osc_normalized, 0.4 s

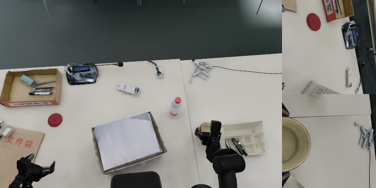R 370 -388 88, 67 -12 -73, -17 -98 0, 92. L 249 448 191, 75 -26 -60, -34 -94 -2, 107. Camera 77 -30 1325, 39 0 -92, -4 -100 -2

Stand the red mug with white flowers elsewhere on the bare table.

[-0.004, 0.003, 0.147, 0.000, 0.000, 0.000, -0.36, 0.000, 0.000, 0.000, 0.000, 0.000, 0.000, -1.00]
